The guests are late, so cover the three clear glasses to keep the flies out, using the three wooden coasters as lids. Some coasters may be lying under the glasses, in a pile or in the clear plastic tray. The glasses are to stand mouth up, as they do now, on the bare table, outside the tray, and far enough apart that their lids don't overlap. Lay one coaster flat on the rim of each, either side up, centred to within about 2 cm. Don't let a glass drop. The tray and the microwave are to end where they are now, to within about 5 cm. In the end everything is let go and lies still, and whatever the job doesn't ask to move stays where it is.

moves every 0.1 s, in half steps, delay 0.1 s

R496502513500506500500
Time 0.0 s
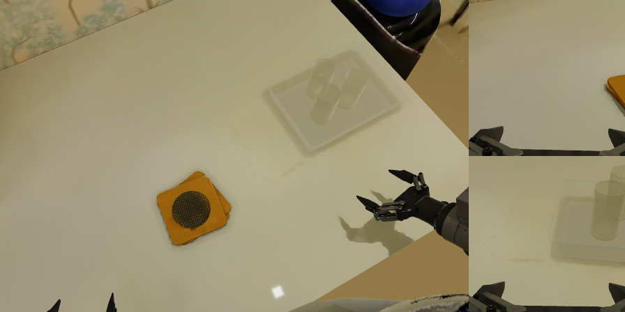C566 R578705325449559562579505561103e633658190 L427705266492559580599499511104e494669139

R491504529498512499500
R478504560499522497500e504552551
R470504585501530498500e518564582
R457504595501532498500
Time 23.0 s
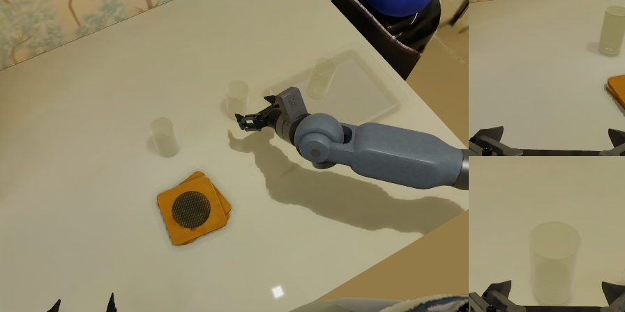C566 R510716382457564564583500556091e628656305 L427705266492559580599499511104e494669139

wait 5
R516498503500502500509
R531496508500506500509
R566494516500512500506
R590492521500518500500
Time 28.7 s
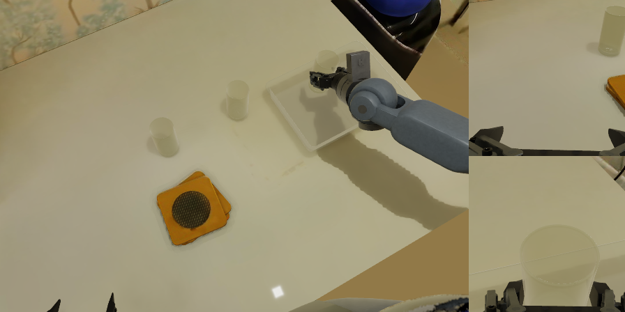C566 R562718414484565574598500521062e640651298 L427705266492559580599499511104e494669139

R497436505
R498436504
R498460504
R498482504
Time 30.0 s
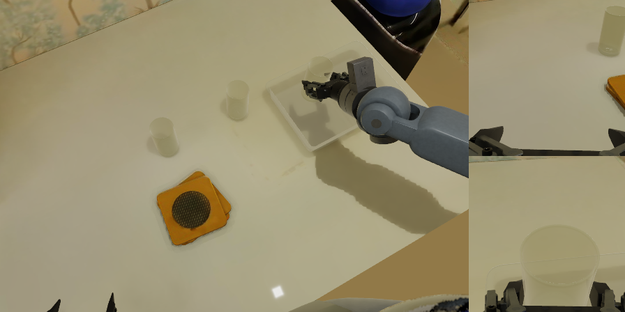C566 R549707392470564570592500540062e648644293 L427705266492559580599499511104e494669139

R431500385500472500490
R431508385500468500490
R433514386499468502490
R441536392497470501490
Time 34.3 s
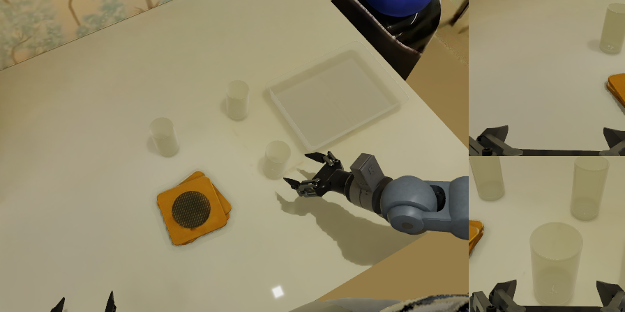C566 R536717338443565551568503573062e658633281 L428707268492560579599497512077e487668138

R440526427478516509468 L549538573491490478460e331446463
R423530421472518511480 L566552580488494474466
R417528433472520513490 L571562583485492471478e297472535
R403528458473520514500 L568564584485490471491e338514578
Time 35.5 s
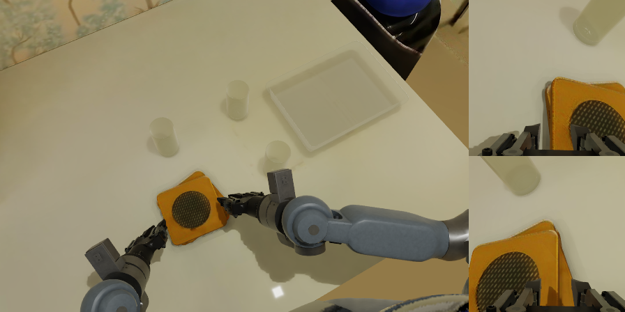C566 R493730324445574539583543536030e624681282 L456730309510574567583457535031e441681168

R496502503
hold
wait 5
R496502500 L503502504
R492502498 L506502505
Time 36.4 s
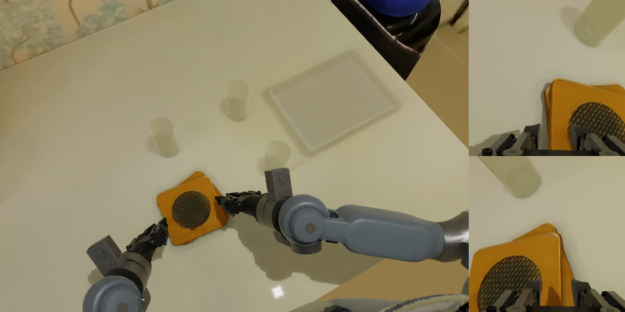C566 R492731324445574539583543535030e622682281 L456731309509574566583458536031e436679169

R490504497 L509502509e465480512
R492502498 L508500506e450470512
R491502500 L505502504
R489502499 L510502507
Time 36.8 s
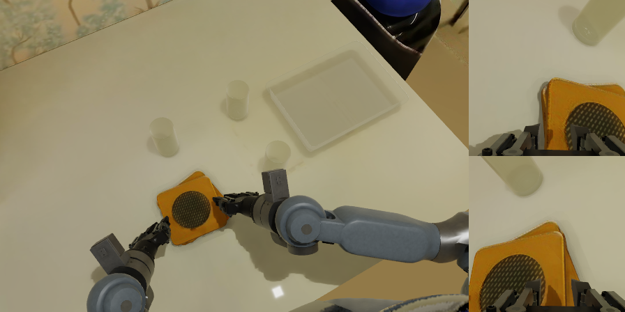C566 R490731324445574539583543535030e620683281 L458731310509574566584458536031e431676172

R489502499 L510502507e471482515
R491502500 L506502505e457470515
R491502500 L505502504
R489502499 L508502506
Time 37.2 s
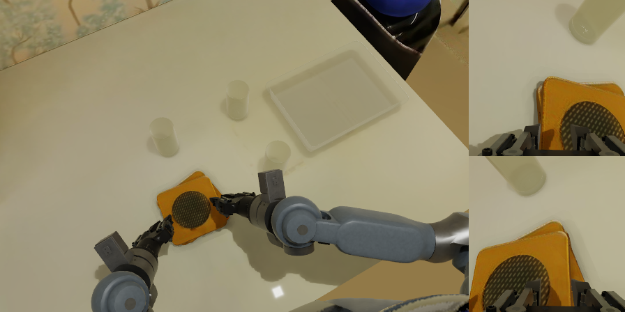C566 R488732324445574539583543535030e618684281 L459732311509574566584458536031e427673174

R489502499 L510502507e482490514
R491500500 L505502507e475484515
R492502498 L505502507
R489502499 L508502506
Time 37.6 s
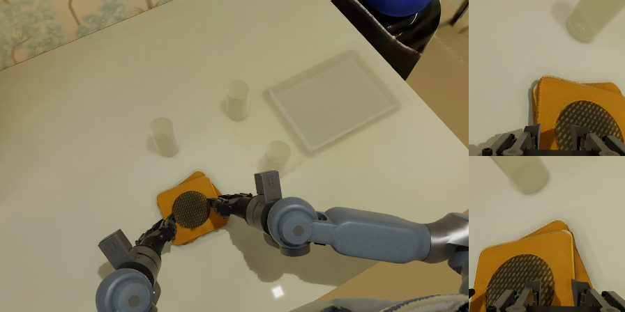C566 R487732324445574539583543535030e617685281 L461732312509574566584458536031e424672177

R487502498 L510502507
R491500500 L506500505e488492512
R491502500 L508500506e484490515
R491502500 L507502508
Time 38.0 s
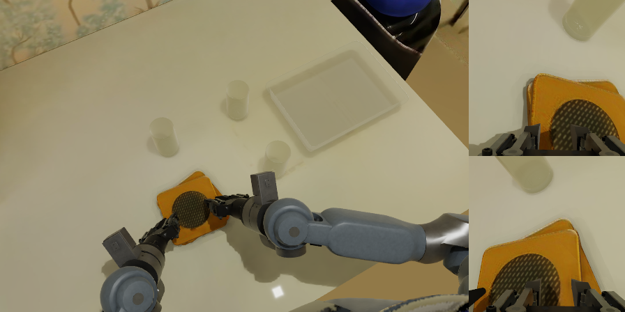C566 R485733323445574539583543535030e615686281 L462733314509574566583458536031e424672179

R489502499 L512502508
R491502500 L508500506
R496506500 L503504504
R499508502 L501508503e491492505
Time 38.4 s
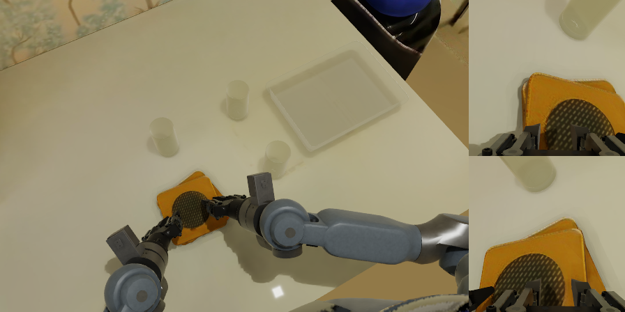C566 R484734323446574539583543535030e614687282 L463733314509574566583458536031e423672180

R498506499 L501508503e488492506
R498508499 L499508502
R499510497 L502508501
R499510497 L502508501
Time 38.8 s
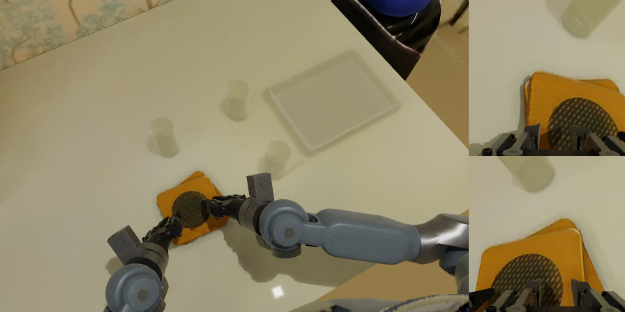C566 R483735324446574540583543535030e613687281 L463735315509574566583458536031e422672181

R500510496 L502510501
R500514496 L503514499
R500500500 L500500500
R500500500500500500500 L500500500500500500500
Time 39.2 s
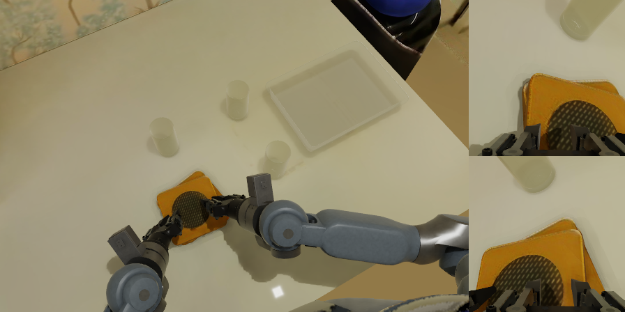C566 R483735324445573540583543535030e613687281 L463735315509574567583458536030e423672181

hold
hold
hold
hold
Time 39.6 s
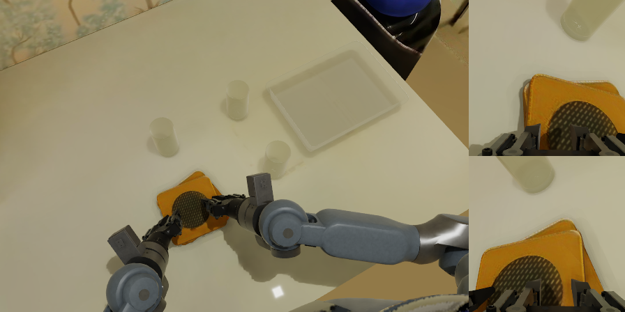C566 R483735324445573540583543536030e614686281 L463735316509573567583458535030e422671180

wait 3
R511498496 L496496489
R520494492497498496500 L492492480498502499500
R530494501 L476492480
R539494516 L463492484
R528506516 L473504491
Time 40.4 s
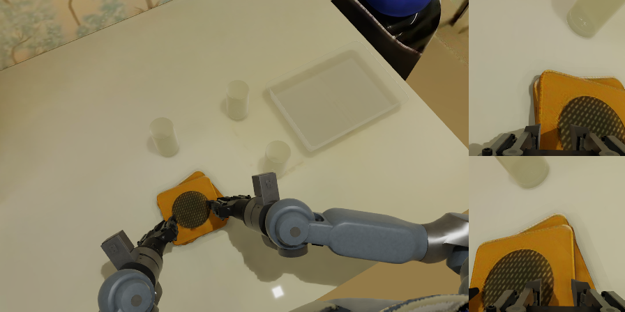C566 R489735325446575539583542536030e618685281 L458735311510574566584458535030e420668178

R509514504 L487514498
R500510500 L499512502
R498506499 L503502504
R490500497 L507496508
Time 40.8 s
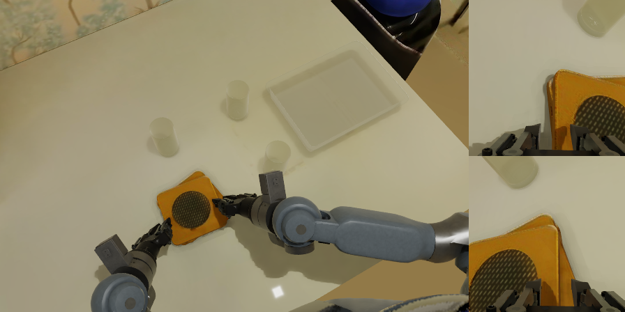C566 R490737325446575539583542536030e619684281 L458737311510574566584458535030e419667177

R485500495 L513496511
R481500493 L516496512
R480500495e480514490 L519494511
R483498494e483514490 L514490511
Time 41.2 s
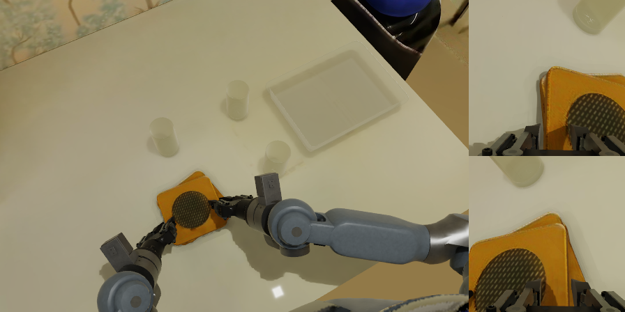C566 R487737324446574539583542536030e617685281 L460738312509575566584458536030e421669178

R486494493 L517488510
R486482491 L520474510
R485470490 L523464509
R478446490 L523442511
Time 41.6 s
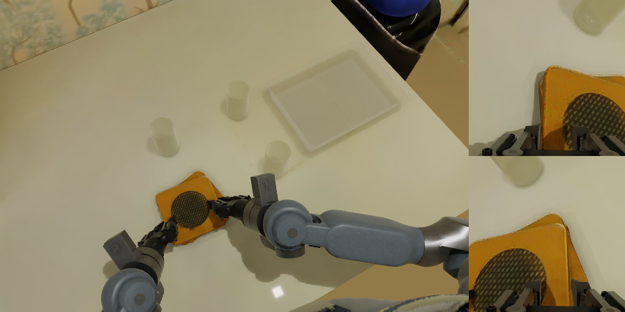C566 R487736324448576540585540535030e615687280 L461736312507575566584460537031e421670179

R473428487499498506500 L525428512
R474416490501496507500 L525416512504504495500
R476414486499496506500 L525414508504504495500
R476440486498496508500e482508500 L525442508504504495500
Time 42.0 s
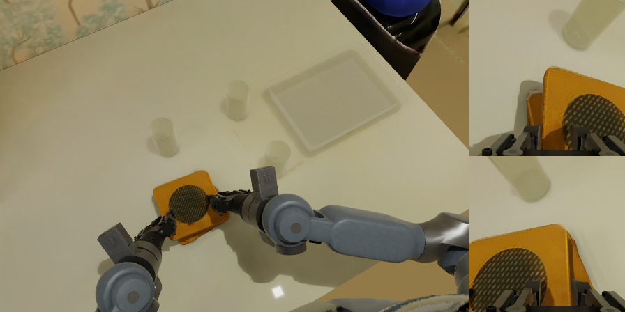C566 R487723324449576541585540534031e613687282 L460722313506575565584460538032e419668181

R476468486500494509500e490508493 L525470508504504495500e494494508
R480486482499494506500 L528488502503504495500e495496506
R478486481497496505500 L525488503503504495500
R479486483497496505500 L527488504503504495500
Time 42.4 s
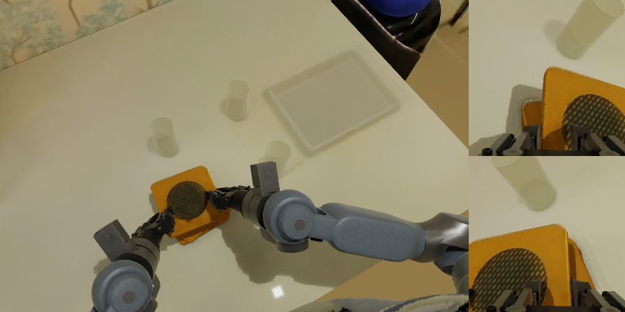C566 R486722325448575541585540534031e612687282 L460721313506575566584460538032e418667181

R479486483497496505500 L527488504503504495500
R479486483497496505500 L527488504503504495500
R479486483497494505500 L527488504503504495500
R479486483499494506500 L527488504503504495500
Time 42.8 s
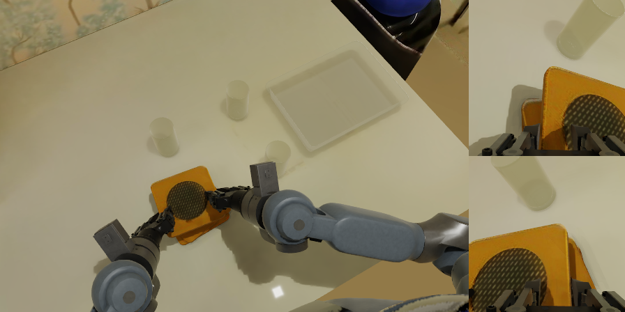C566 R486722324449576541585540534031e611687282 L460721313506575566584460538032e418667182

R479486483499496506500 L528488502503504495500
R479488483497496505500 L528488502503504495500
R480488482497496505500 L528488502503504495500
R480488482497496505500 L528488502503504495500
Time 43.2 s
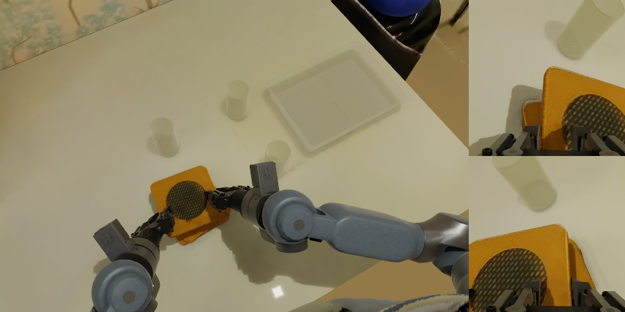C566 R486721325449575541585540534031e612687282 L460721313506575566584461538032e418668183

R485482490497496505500 L532484511503504495500
R487478498497496505500 L535478519503504495500
R495464520499494506500 L544466539503506493500
R501456536499494506500 L549458555503506493500e507530568
R506444552499496506500 L553448570503504493500e510534589
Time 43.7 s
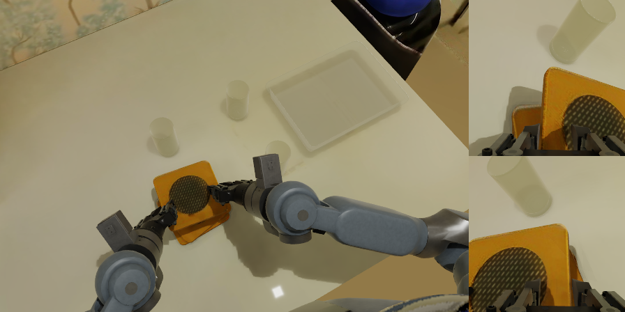C566 R489718331449576540585540534031e614684285 L463717320506575565584460537032e420672190

R507440559499496506500e520460550 L557446576503504495500
R511438565499496506500e525452554 L559444581504504495500
R511438565501496507500 L559444581503506495500
R511446565501496507500 L560452582503506495500e512502610
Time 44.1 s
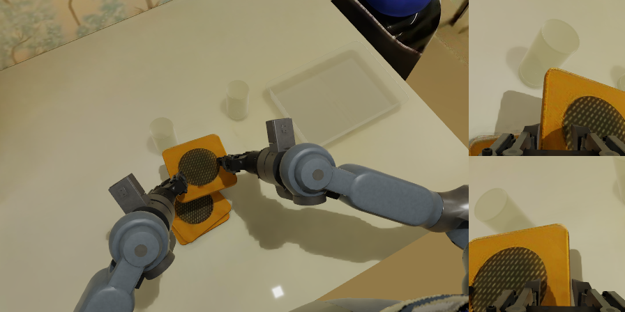C566 R496709346449576541585540534031e618676294 L469708335506575565584460538032e423677210

R513454566499496506500e524450543 L559458584503504495500e507490610
R514466569497494505500e527444542 L561470585503504495500
R514474573500494504500 L561478589503506495500
R515486571499496506500 L562488588502506496500
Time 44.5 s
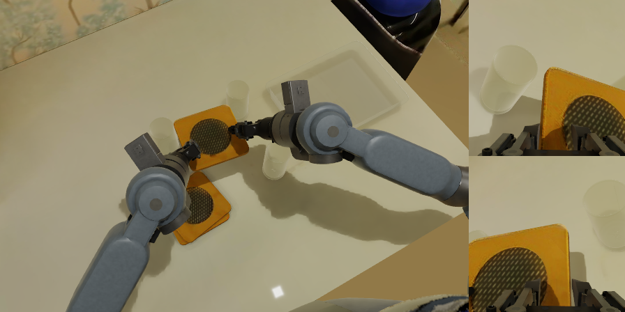C566 R503704363449575541585539535031e624667300 L477703352507575566583460537032e427677230

R513488570497496507500e517454528 L560490589e527480593
R515490571497496505500e515446534 L562492588502504496500e524472589
R514486573500496504500 L561490589503504495500
R515490571498496504500 L562492588503504495500
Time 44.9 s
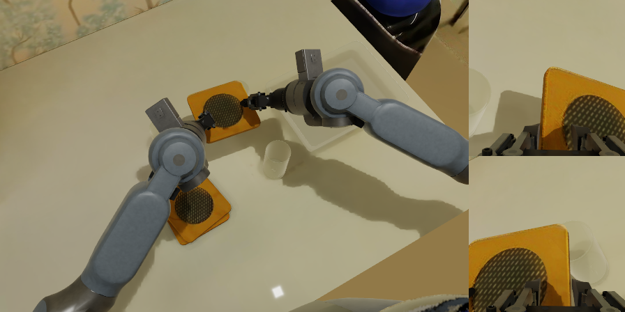C566 R510703381448575541585540534031e627659305 L484703370506575566584460537032e433674247

R515492571497496505500 L561492589502504496500
R512496563499496506500e500460527 L556496578502504496500e532466568
R509504555497496505500e503456526 L548504565502506496500e520464556
R500512529498496504500 L533512538500506496500
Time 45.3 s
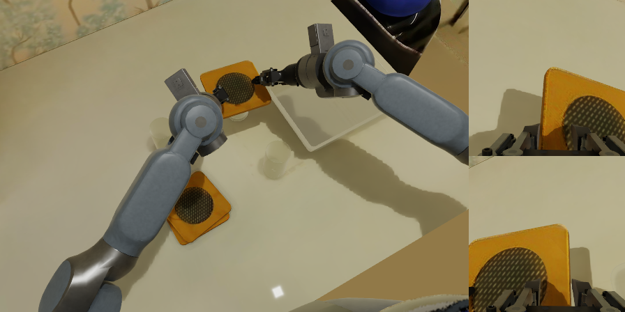C566 R517705396447575540585541534031e627653308 L491704385507575566584460537032e440670258

R494514508 L524516516
R487516494e505480509 L513514504
R488514492e506472512 L513512502e488490501
R489502495 L513502502e486486502
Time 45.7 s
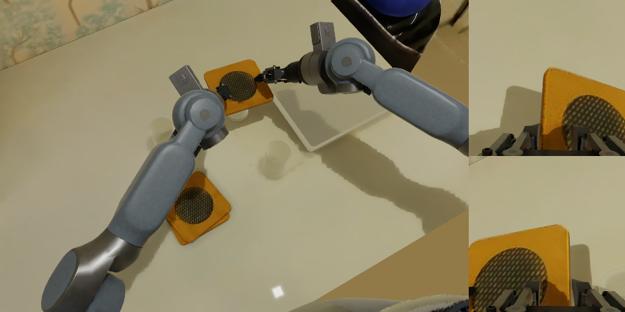C566 R518709397447575540584541534031e628650310 L492709387509575565583459536032e440668261

R487496496 L510496503
R487494496e501482507 L510492503
R487492496e501484507 L510492503
R488490497 L512490503
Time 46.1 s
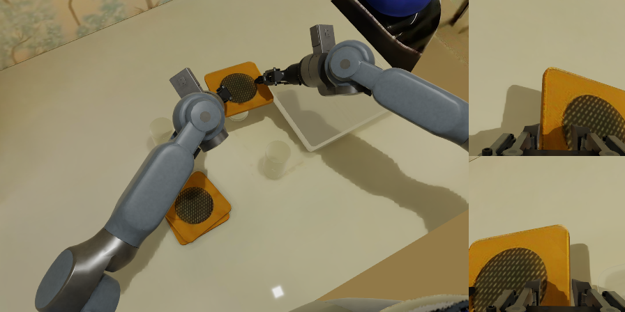C566 R518710397447575540584541535031e628647311 L492710386509575565584459536032e439667261

R488490497 L512490503
R488492497 L512490503
R489494495 L512492503
R489494495 L511492501
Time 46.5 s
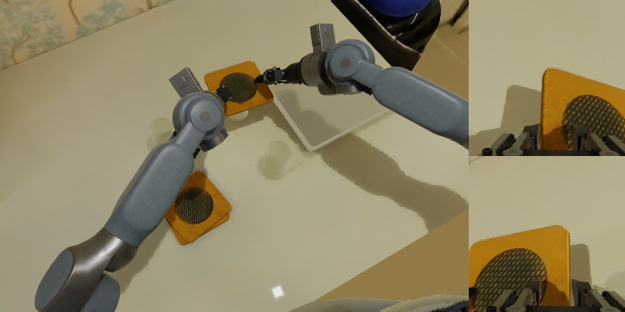C566 R518710398447575540584542535031e628647311 L492709387509575566584459536032e439667260

R489494495 L511492501
R495498497 L507496499
R498502499 L502502496
R503506499 L499504497
R506510501e508474506 L497506496
R513510504e510466507 L489502495
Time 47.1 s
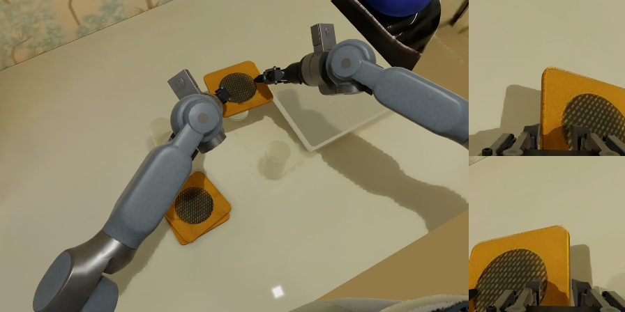C566 R518711397445574538583543536031e629645311 L491710386510574566583457535032e437667259

R521500512 L484502492e480490490
R532486517 L472488489e472484489
R538474518 L465470490
R503452470501494498500e524462496 L459478447498494499500
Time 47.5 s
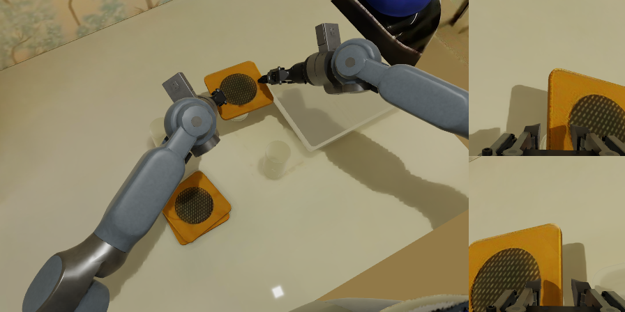C566 R522709399445574538583543536030e632640311 L488708384511575566583457535031e433666255

R466438419502486501500e525460494 L456494403493488497500
R442446386502482501500 L459514383491490496500
R443460379501484498500 L466516386494492495500
R443476375501486498500 L462528386493492497500e465522401
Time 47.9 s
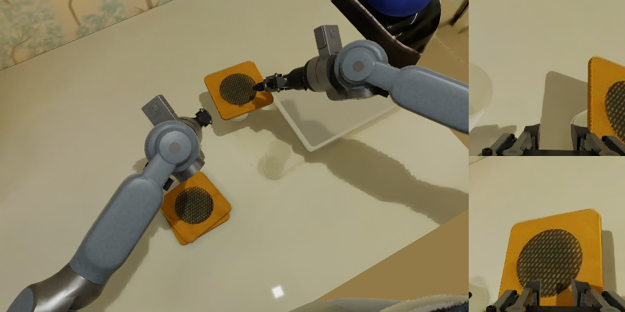C566 R513699379441574532579543544030e635636310 L479710363508578562579457544031e424668241

R443486375503488499500 L463534387493494497500e470518397
R443516373500488500500 L462538386493494497500
R442536372498488499500 L459540387493492497500
R453572389499488497500 L462538389495494497500
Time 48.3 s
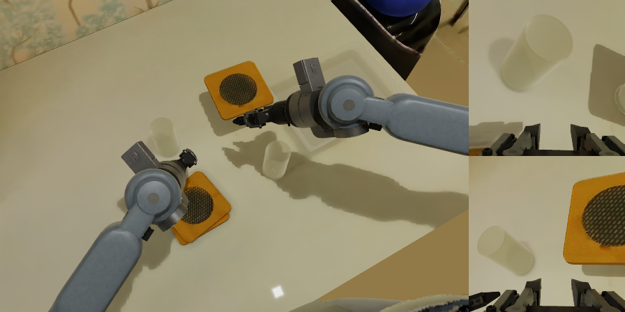C566 R501700354439574528575543550030e634639310 L470718340507581558575457550031e417669220

R458592402500488500500 L463540387495494497500
R473610423498490499500 L464538394493494497500e480476395
R477608438496492498500 L467534402493494497500e484470404
R488592461497496496500 L471528422496496498500
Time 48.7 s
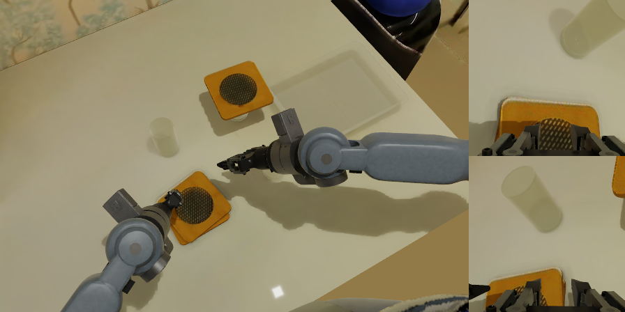C566 R492718337436573523570543556030e630648309 L463726318507583555571457555031e412664201

R491574469499496497500e485546486 L475524437496496500500
R495550482e492536485 L482514458
R500534487 L488508474
R502514501 L492502489
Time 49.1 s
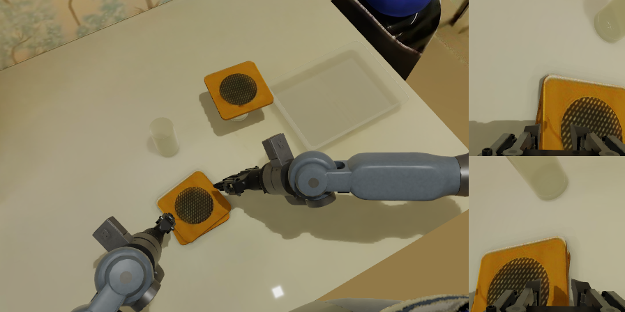C566 R490729332436574522569543558030e627654308 L461730309507584554570457557031e409659191

R504508502 L493500497
R503506504 L496498500
R503504504 L494498499
R505504504 L494500499
R505504503 L494500499
R504502502 L496500500
L496500500
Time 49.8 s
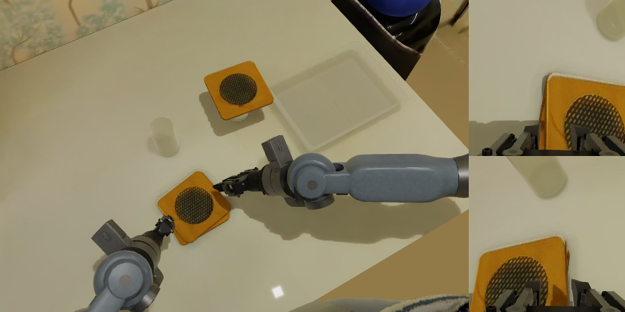C566 R490730332436574522570543558030e626655308 L460730309507584554570458557031e409658190

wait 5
R496516503 L501516503
R493532505 L503532504
R491542505 L510542503
R491540505 L507542503
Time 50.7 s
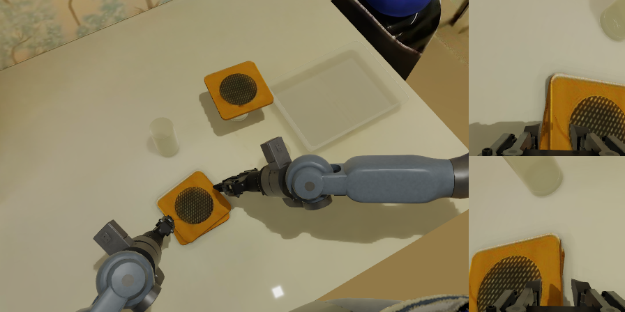C566 R490735333437574522570543558030e625657308 L460734309506584554571458557031e410660191

R491526500 L507528503
R491514496 L507516503
R486504491 L514506509
R484502488 L517504510
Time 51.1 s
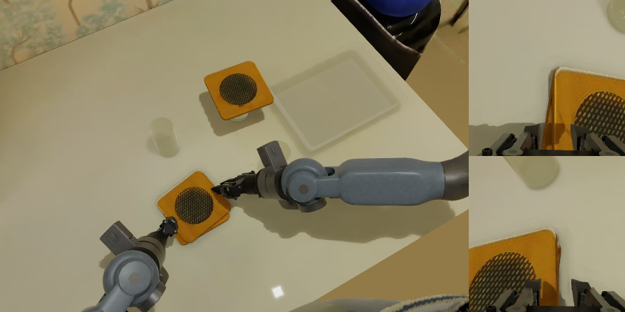C566 R488738333437574522570543557030e623659308 L461738310506584554571458557031e412663192

R483500485 L516500512
R483500485 L515500514
R485496486 L514498513
R486494489e494514495 L514496509
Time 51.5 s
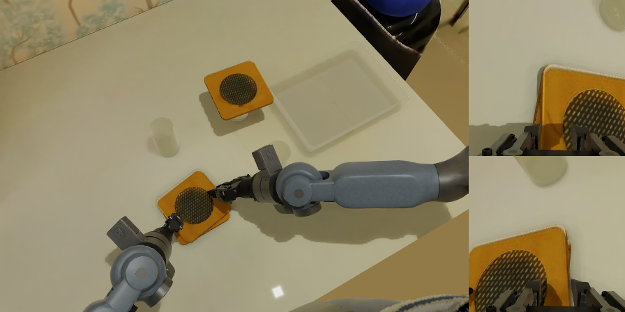C566 R486739331437575523571542557030e621660308 L464738313506584554571459558031e413666195

R485482486e496512494 L514484509
R484470483 L515472510e507512503
R482448482 L521450512e505510507
R480432482 L528436511503502495500
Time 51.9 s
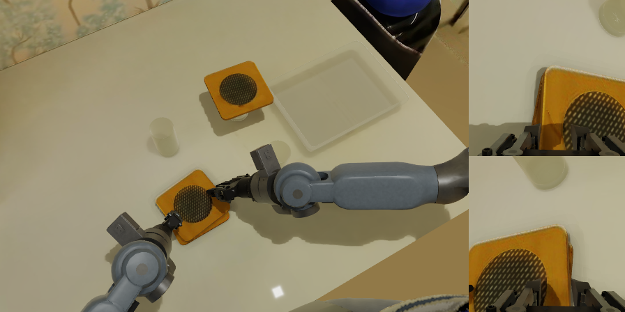C566 R486735331439576523572541556030e621661308 L463734313504585552570460559031e414666196

R479420483500494504500 L526424510504502495500
R478416481499494506500 L524420509504504495500
R479444479497494505500e498502499 L525448508504504495500
R479472479497494505500e495510496 L523474509504504495500
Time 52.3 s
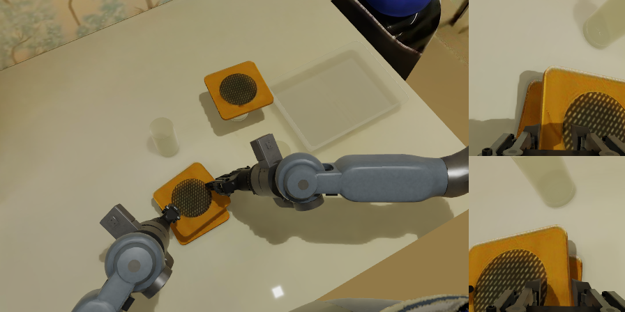C566 R486722332439575524572540557031e622658309 L463722314503585553570460559032e413665198

R482492473497496505500 L523492502503504495500
R481490475497496505500 L522492504503504495500
R481490475496494505500 L524492505503504495500
R481490475496494505500 L524492505503504495500
